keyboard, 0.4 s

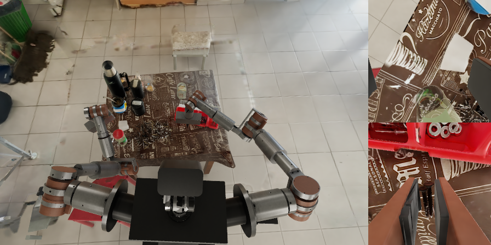R 42 1252 635, -1 99 15, 100 2 -8, 11. L -441 1202 600, -2 96 27, 80 -14 59, 72. Camera 1332, 1 89 46, 100 -2 0

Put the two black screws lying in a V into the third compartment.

R> d76 f1 w37 e6 x11
